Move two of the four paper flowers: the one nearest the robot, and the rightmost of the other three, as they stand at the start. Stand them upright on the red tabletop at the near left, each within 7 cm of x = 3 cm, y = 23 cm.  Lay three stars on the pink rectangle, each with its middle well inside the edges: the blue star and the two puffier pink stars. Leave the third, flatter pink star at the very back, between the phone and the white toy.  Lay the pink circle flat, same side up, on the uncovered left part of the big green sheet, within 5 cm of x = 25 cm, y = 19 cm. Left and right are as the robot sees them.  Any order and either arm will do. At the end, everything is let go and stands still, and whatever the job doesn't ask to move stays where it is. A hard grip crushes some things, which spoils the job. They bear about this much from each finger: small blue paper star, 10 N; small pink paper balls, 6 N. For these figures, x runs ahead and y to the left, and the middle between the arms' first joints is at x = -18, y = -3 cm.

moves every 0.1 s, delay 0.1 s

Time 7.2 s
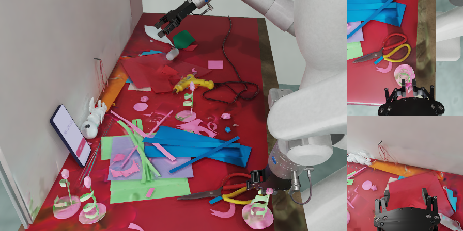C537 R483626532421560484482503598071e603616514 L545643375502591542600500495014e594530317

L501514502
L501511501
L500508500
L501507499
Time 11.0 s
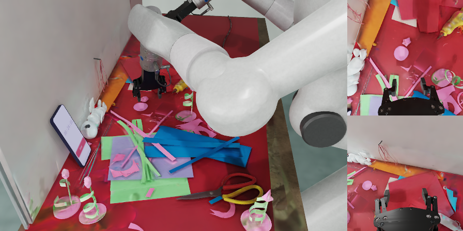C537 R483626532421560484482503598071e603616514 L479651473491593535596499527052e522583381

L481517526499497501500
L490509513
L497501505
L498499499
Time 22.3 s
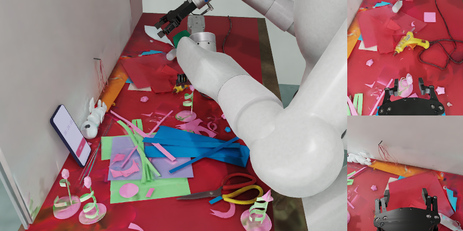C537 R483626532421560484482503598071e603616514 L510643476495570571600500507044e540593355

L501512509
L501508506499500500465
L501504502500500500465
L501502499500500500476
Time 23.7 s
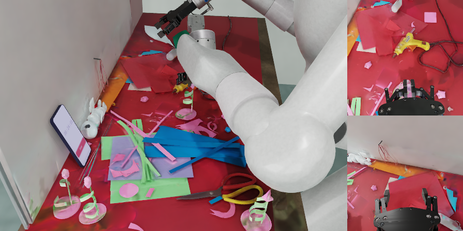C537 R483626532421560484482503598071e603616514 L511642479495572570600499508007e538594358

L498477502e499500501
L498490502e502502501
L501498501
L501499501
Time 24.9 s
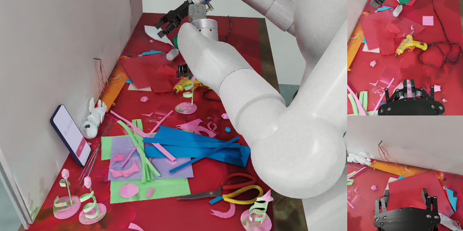C537 R483626532421560484482503598071e603616514 L511634472495571571600500507007e541591351

L502502434
L503502434
L502502434e540467457
L503502434e540464463
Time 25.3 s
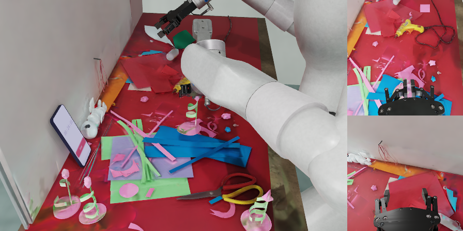C537 R483626532421560484482503598071e603616514 L512634446495570571600500507007e553579331

L503503433
L503503433
L502503433
L502503432
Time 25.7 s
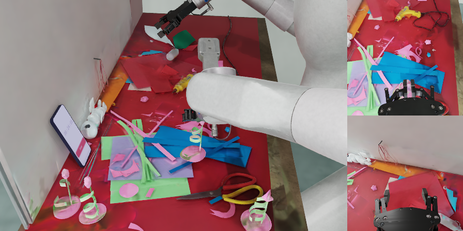C537 R483626532421560484482503598071e603616514 L514634421495570571600500506007e567562319

L503503432
L504504432
L511507439
L517508446
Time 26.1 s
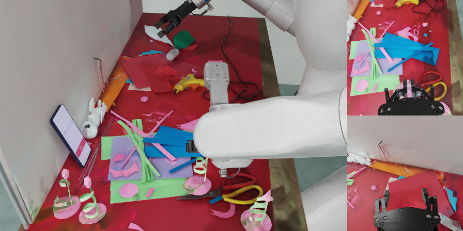C537 R483626532421560484482503598071e603616514 L516635395495570571600501507007e576545315

L525511455
L527513461
L527516474
L525517485
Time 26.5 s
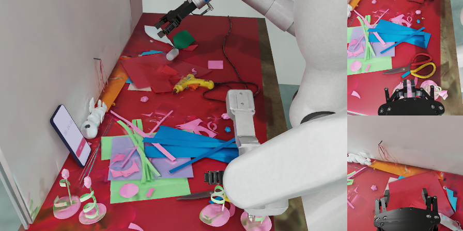C537 R483626532421560484482503598071e603616514 L525639379495570571600501507007e580535316

L516511494e496494501
L506504497e496496501
hold
hold
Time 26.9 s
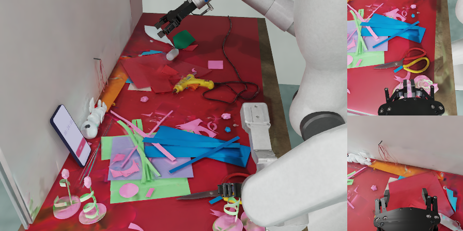C537 R483626532421560484482503598071e603616514 L531642377495571570600500507007e579533316

hold
L499504500
L499509500
L500510501
L501508500
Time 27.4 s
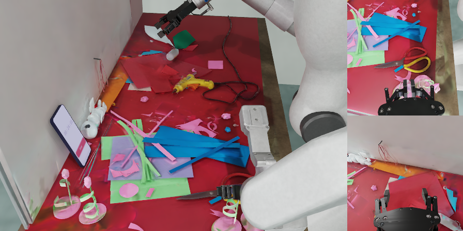C537 R483626532421560484482503598071e603616514 L530644377495571570600500507007e579534316

L501505500
L501502500
hold
hold
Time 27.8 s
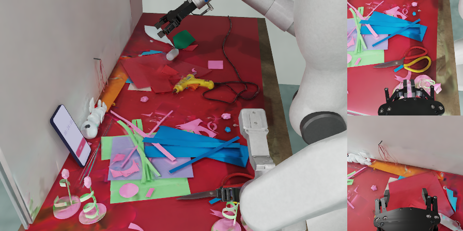C537 R483626532421560484482503598071e603616514 L530645377495571570600500507007e578536316

L501501499500500500528
L501501499500500500528
L501501500500500500519
hold
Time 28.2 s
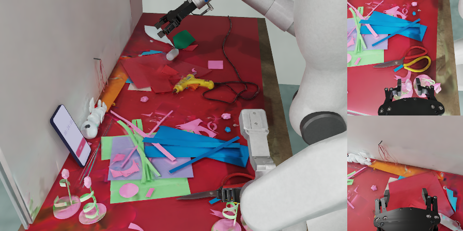C537 R483626532421560484482503598071e603616514 L530646376495571570600500508033e578536316

hold
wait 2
L500489495
L500478489
L500466482
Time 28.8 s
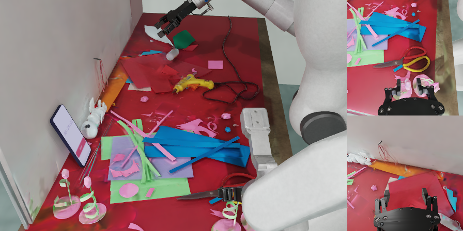C537 R483626532421560484482503598071e603616514 L531643375495571571600500508034e579533316

L499458480
L498462481
L498469484
L498483492
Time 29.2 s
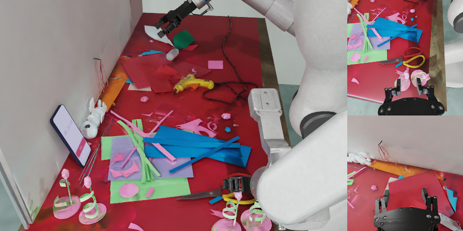C537 R483626532421560484482503598071e603616514 L532629368495571571600499508034e583521319

L498494497
L499498501
L499498501
L498498501
L498499500
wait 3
R497509489504494494500
R494517478509487487500
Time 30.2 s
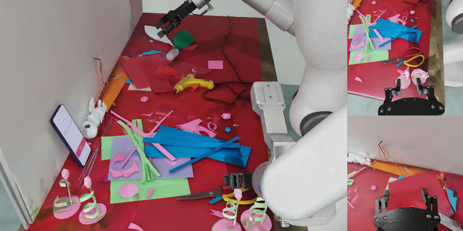C537 R483627532423561483481503598071e602615516 L531626367495571570600500508034e584518320

R491521472513482483500
R489522471515481482500
R489523470515481481461
R488521472515481482461
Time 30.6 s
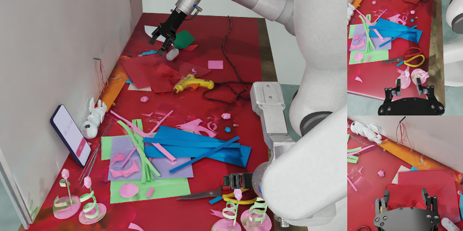C537 R481638519445581479457495590065e592609531 L531626367495571570600500508034e584518320

R487519473515480482473
R486519473515480482492
R483517474515481483500
R483517473514481483500
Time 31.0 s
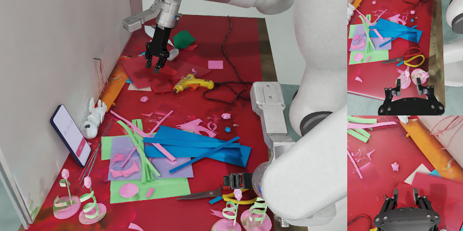C537 R479649506476596485432494573033e569596540 L531626367495571570600500508034e584518320

R483514472513483484500
R484511476512485486500
R486502487507491494500
R490495497503497500500
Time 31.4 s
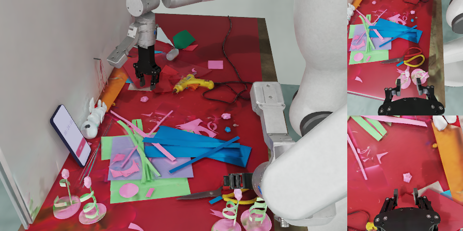C537 R475657495500600498417501555033e546583533 L531626367495571570600500508034e584518320

R497498501
hold
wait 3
R499509498
R497518497
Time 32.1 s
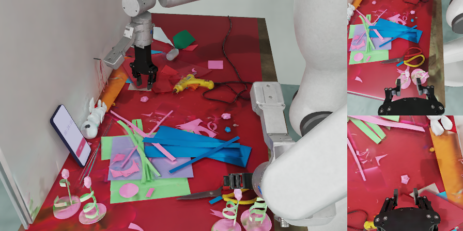C537 R473656495500600500416500554033e543581531 L531626367495571570600500508034e584518320

R499523495
R499524495e497503491
R501519496e497499495
R500512501
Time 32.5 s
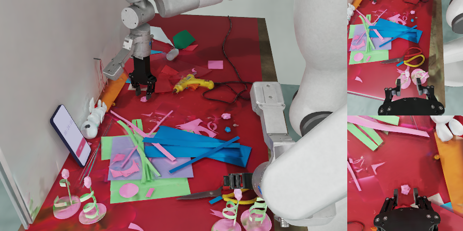C537 R473665494500600500416500554033e543583528 L531626367495571570600500508034e584518320

R499508500
R501509499
R501505499
R502502499e499497501
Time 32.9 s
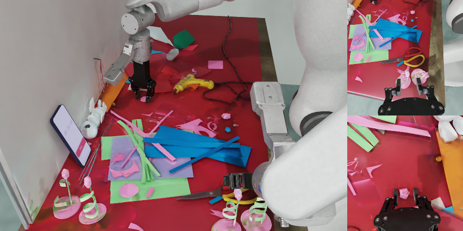C537 R472668494500600501416500554033e542584527 L531626367495571570600500508034e584518320

hold
R499500503
hold
hold
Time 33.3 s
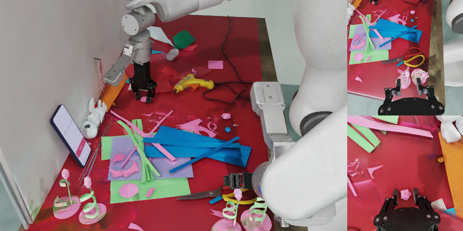C537 R472668494500600500416500554033e542583527 L531626367495571570600500508034e584518320

hold
hold
R500500499500500500486
R500500500500500500486
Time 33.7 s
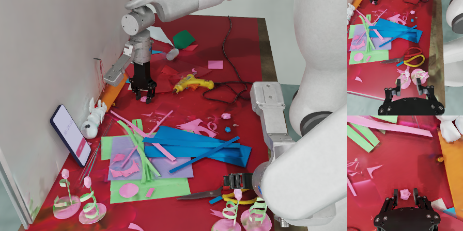C537 R472668494500600500416500554031e542583527 L531626367495571570600500508034e584518320

R500500500500500500491
hold
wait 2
R500488500
R500476500
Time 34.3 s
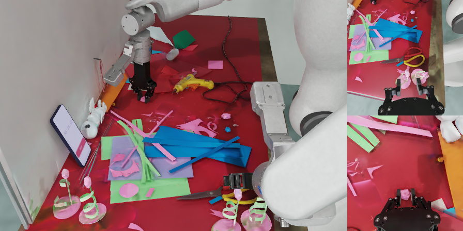C537 R473668494500600500416500554022e542583527 L531626367495571570600500508034e584518320

R499469501
R498469502
R498481502e496483509
R498492502e497489505
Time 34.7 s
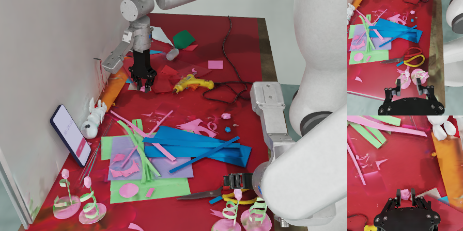C537 R473658493501600499416501554022e541578531 L531626367495571570600500508034e584518320

R499498504
hold
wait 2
R509496509
R519492518500501500500
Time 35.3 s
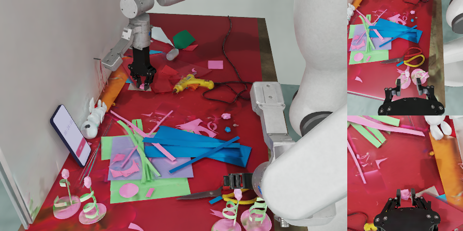C537 R473656494500600500416500554022e542575533 L531626367495571570600500508034e584518320

R533493532500503500500
R542495539500503499500
R547498546500503499500e543487546
R549500546500504500500e547485543
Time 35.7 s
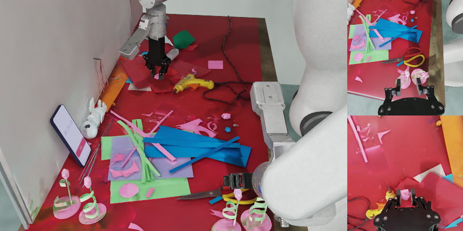C537 R486653506500600500417500556022e552573547 L531626367495571570600500508034e584518320

R549501550501504500500
R551501548500503499500
R551501548500503499500
R551502548501504499500
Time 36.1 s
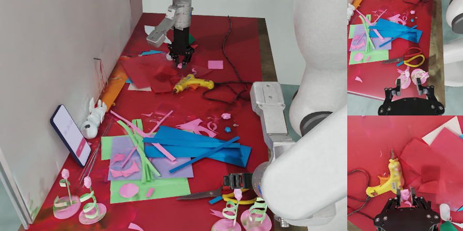C537 R504653524499600499419500559022e572567561 L531626367495571570600500508034e584518320

R552502547501504499500
R552501547500503499500
R551502547501503499500
R550503547501504499500
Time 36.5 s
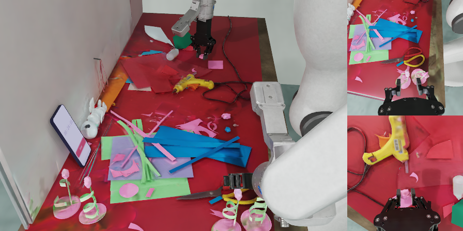C537 R523653542499600499422500562022e592557568 L531626367495571570600500508034e584518320

R541505537501503499500
R533505531501502498500
R518504514
R507501507
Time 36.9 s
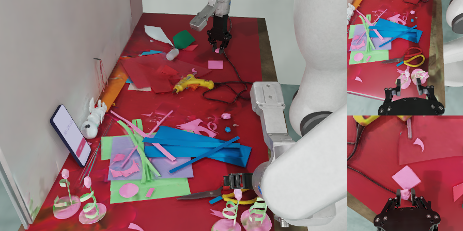C537 R537655555500600500424500565022e603546569 L531626367495571570600500508034e584518320

hold
hold
R500510498
R500520497
R501524495
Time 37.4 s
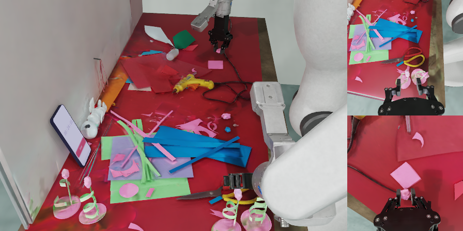C537 R538657556500600500424500565022e603546569 L531626367495571570600500508034e584518320

R501523495
R501517496
R501513497
R500510499
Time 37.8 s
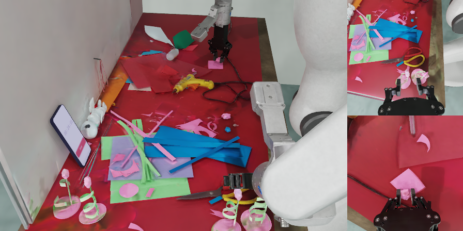C537 R538664555500600500424500565022e600550569 L531626367495571570600500508034e584518320

R500510499
R500506498500500500506
R501503498500500500506
R501501499500500500505
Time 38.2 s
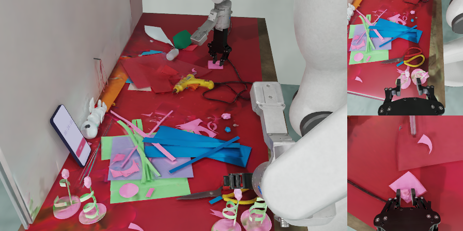C537 R538667555500600500424500565024e599552569 L531626367495571570600500508034e584518320

hold
hold
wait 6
R499495500
R499490501
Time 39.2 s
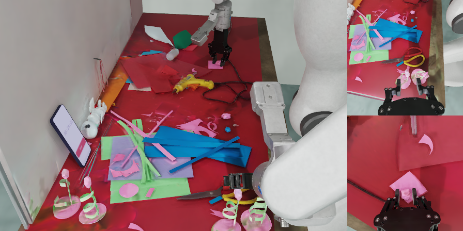C537 R538667555500600500424500565027e600552569 L531626367495571570600500508034e584518320

R498479502
R498472502
R497465488500497502500
R497462474499494502500
